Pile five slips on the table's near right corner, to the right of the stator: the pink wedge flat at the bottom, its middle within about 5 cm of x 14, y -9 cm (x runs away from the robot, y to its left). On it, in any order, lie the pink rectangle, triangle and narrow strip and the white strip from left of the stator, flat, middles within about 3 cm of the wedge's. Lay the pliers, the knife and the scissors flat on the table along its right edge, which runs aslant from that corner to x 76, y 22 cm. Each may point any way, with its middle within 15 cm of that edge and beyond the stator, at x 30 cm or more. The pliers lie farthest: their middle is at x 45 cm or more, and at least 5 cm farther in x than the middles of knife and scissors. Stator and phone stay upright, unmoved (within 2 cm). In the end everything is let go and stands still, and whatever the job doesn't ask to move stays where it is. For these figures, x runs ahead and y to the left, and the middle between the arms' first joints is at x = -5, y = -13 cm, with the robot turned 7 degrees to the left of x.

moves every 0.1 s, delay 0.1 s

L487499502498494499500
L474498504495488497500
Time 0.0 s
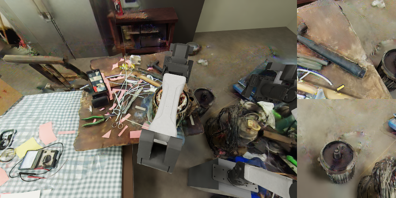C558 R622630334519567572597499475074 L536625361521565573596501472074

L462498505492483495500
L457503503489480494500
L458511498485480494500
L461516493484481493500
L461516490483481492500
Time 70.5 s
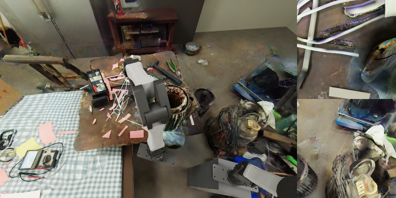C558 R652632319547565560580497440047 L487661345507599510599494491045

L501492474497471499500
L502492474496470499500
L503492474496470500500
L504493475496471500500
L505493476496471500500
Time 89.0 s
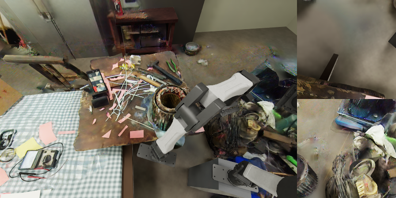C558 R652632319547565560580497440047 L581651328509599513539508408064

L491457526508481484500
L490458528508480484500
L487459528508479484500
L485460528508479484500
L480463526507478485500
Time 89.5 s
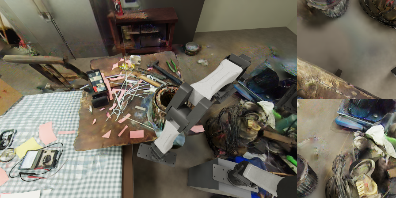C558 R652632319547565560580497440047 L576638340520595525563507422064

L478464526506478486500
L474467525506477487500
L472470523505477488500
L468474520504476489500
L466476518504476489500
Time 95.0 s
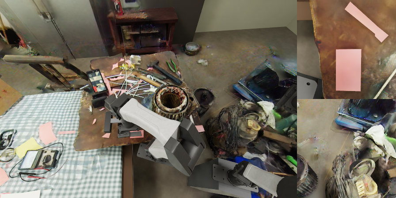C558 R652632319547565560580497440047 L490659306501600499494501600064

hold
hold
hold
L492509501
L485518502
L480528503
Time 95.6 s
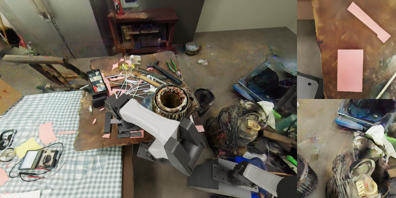C558 R652632319547565560580497440047 L489661305502600498492502600064

L477532504501503501500
L481523505502504503500
L484521506502504504500
L488521506503504504500
L491523505502503502500
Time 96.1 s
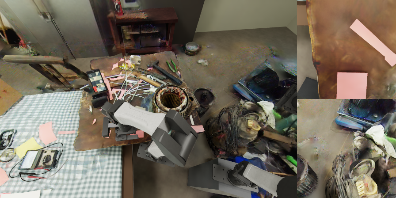C558 R652632319547565560580497440047 L485672305503600498492503600064

L492517504501503502500
L492513505502502502500
L492512505502502503500
L495513503
L496513503
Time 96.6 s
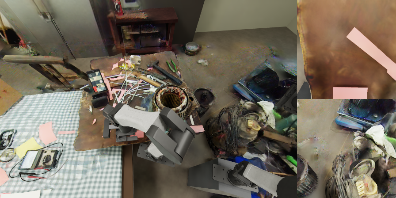C558 R652632319547565560580497440047 L484676305502600498492502600064

L495510503
L495509503
L495510503
L496510502
L497508502
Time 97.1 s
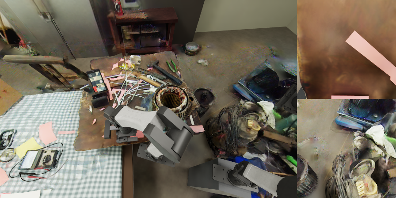C558 R652632319547565560580497440047 L484680306502600498492502600064

L496505502
L496503502
L497503502
L498503501
L498503501
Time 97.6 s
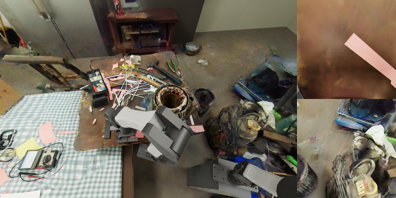C558 R652632319547565560580497440047 L483680306501600499493501600064

L498502501
hold
hold
hold
hold
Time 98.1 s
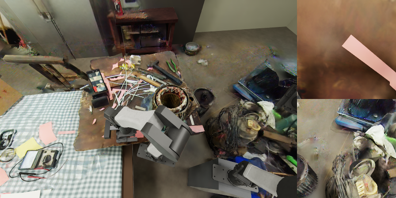C558 R652632319547565560580497440047 L483681306501600499494501600064

L499501501500500500495
L499501501500500500495
L499501500499500500495
L500501498498500500495
L500501498498500500495
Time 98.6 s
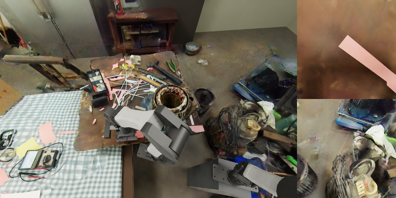C558 R652632319547565560580497440047 L483681307501600500494500600055

L499501498498500500495
L500501497498500500495
L500501497498500500495
L500501497498500500495
L500501497498500500495
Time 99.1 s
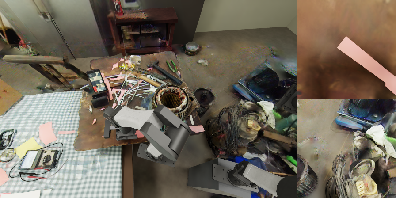C558 R652632319547565560580497440047 L483681307501600500494500600045

L500501497498500500495
L501501497498500500495
L501501497498500500495
L501501497498500500495
L501501497498500500495
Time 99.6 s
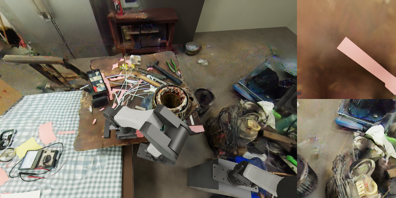C558 R652632319547565560580497440047 L483681307501600500494500600037

L501501496498500500495
L501501496498500500495
L501501496498500500508
L501501497
L501501497
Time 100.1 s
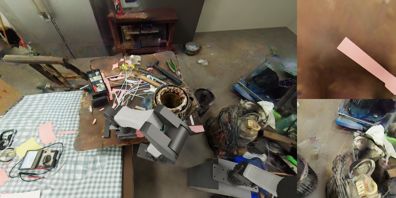C558 R652632319547565560580497440047 L483681307501600500494500600037

L501501496
L501501496
L501501496
L501501497
L501501497
L500491498499502501500
L499482498499503502500
L499468501500509505500
L498455506503514509500
L500448510506520511500
L505447508506522511500
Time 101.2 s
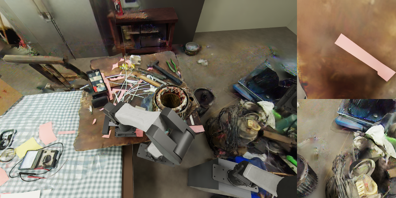C558 R652632319547565560580497440047 L482669308492600502508499600037

L511450505505524510500
L515453502504524510500
L517455500504524510500
L517456499505524511500
L518457497505524511500
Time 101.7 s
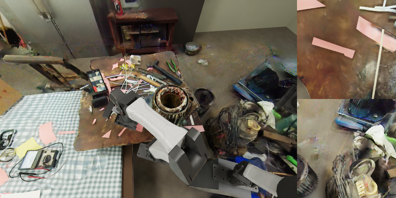C558 R652632319547565560580497440047 L486653310478597513539497592037

L519458496506524511500
L521460494506524510500
L522461493507524509500
L524463492507525509500
L525464491508525509500
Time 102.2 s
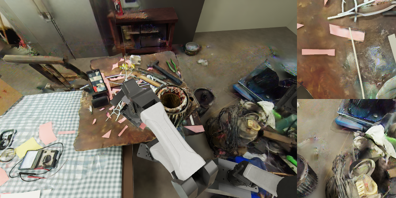C558 R652632319547565560580497440047 L492641310471592528564497577037

L526466490508525508500
L525468488509524507500
L526470488509524505500
L527472488509524504500
L528474488509525502500
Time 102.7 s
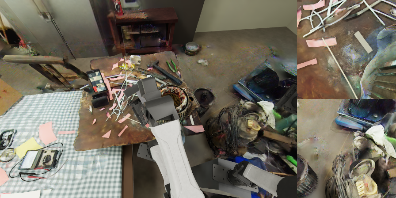C558 R652632319547565560580497440047 L502628308476583551588497547037

L527475487510525500500
L527477488509524498500
L530479488509526497500
L534481489507528495500
L533482489506526493500
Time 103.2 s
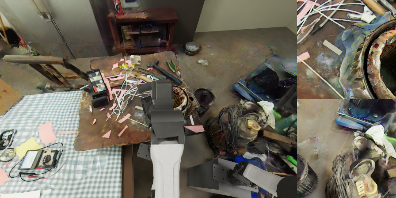C558 R652632319547565560580497440047 L511621306494577563599495516037

L532484489504524492500
L533486490502524491500
L535490490499525491500
L535492491497524491500
L538495491495525492500
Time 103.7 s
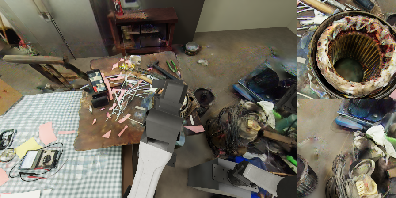C558 R652632319547565560580497440047 L523618304518576562598490483037

L539496492494526493500
L541497492493526494500
L541498494493525495500
L542501493493526497500
L541504493493525498500
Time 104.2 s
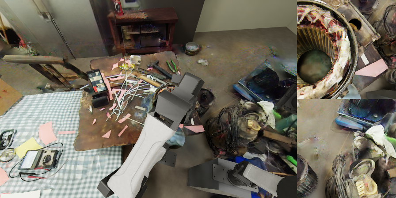C558 R652632319547565560580497440047 L536621302535584542588487454037

L540508493493525500500
L539512493493525502500
L537516493494525504500
L536520494494525506500
L533523495495524506500
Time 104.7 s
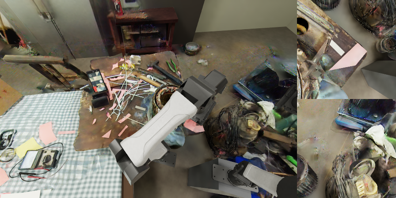C558 R652632319547565560580497440047 L550629301534592521571490430037

L531524497496524507500
L528527500497524508500
L526528503498525508500
L524531506499525508500
L522533507499525508500
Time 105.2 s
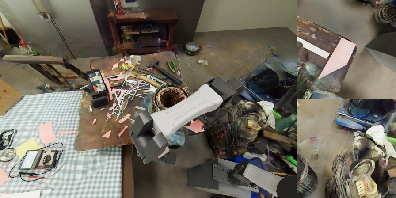C558 R652632319547565560580497440047 L560643302519598506547496412037

L520534509500525508500
L518535511500524508500
L516536512500523507500
L514537513500522507500
L511537512500521506500
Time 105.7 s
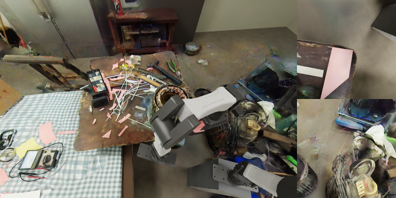C558 R652632319547565560580497440047 L565660306504600500521500402038

L510535510500519504500
L508525507500514502500
L508520505500511500500
L508517504500508499500
L506516502500507499500
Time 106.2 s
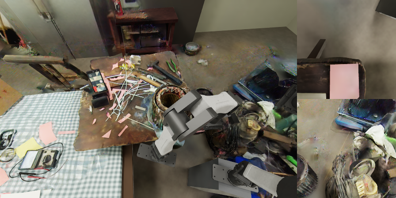C558 R652632319547565560580497440047 L565670309498600500507500400038

L505515501499506499500
L505510500499505499500
L505508499499504498500
L505507498499503498500
L503508497499502498500
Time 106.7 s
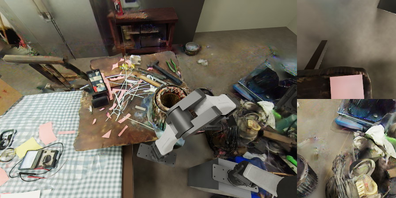C558 R652632319547565560580497440047 L565675310497600500503500400038

L503508497
L503508497
L504505497
L505502497
L504500497
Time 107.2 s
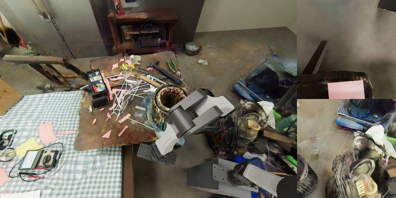C558 R652632319547565560580497440047 L565678311497600501502501400038

L504499497
L503499497
L503499496
L503499496
L503499497
L502499498
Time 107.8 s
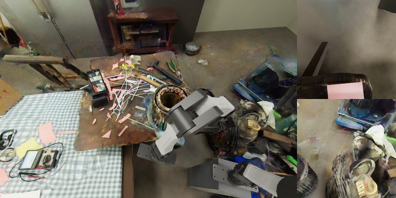C558 R652632319547565560580497440047 L566678310497600501501501400038

L501499499
hold
hold
hold
hold
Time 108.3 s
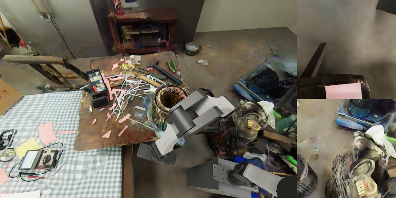C558 R652632319547565560580497440047 L566678310497600500501500400038

hold
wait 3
L500499500500500500514
L500499500500500500512
L500499500500500500507
hold
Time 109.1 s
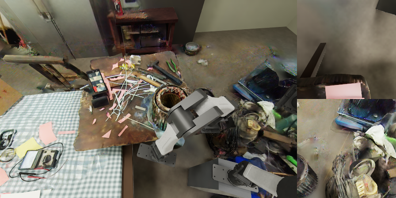C558 R652632319547565560580497440047 L566678310498600500501500400048

hold
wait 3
L501489500
L502479500500499499500
L505465498500495497500
L507456496501492495500
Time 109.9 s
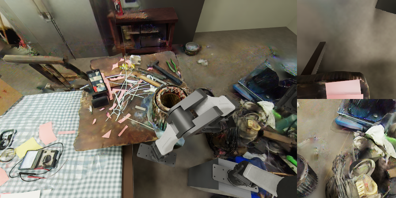C558 R652632319547565560580497440047 L567672310499600500502500400049

L505452491500488495500
L502453487499484495500
L499455484497481495500
L498456483497478494500
L496456485497476493500
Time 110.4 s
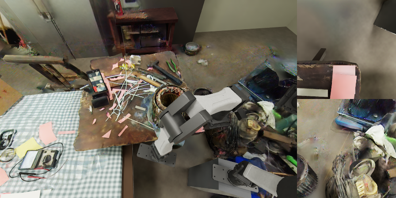C558 R652632319547565560580497440047 L569654307510600502521500402049

L496455487497474492500
L494456490497473491500
L492457494497472490500
L489459498497472490500
L487460501497472490500
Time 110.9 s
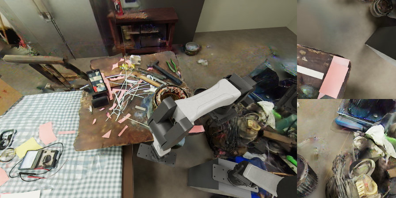C558 R652632319547565560580497440047 L568637306523597506549494413049

L486462505498472490500
L484464508499473490500
L481467510500473491500
L479468512501473491500
L476471514501473492500
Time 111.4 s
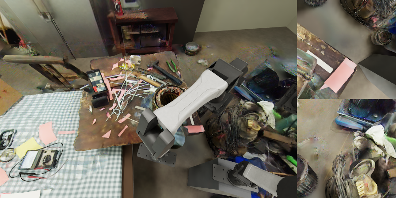C558 R652632319547565560580497440047 L562624311533593517571487431049

L474474516501473493500
L472478516501473494500
L471480516501473495500
L469484516501473496500
L468485517502473497500
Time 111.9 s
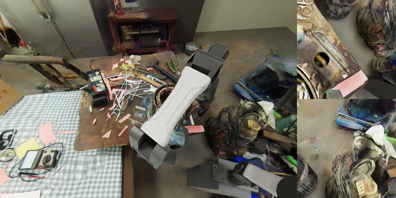C558 R652632319547565560580497440047 L550615319533589533590481462049

L466489516501473498500
L465491516501472499500
L464494515500472500500
L464497514499472500500
L463499513499472500500
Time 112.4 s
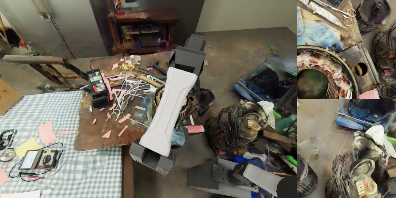C558 R652632319547565560580497440047 L538612326522588542597479492049

L462501512498472500500
L462503510497473501500
L462506509496473501500
L463510508495473500500
L462512507494473500500
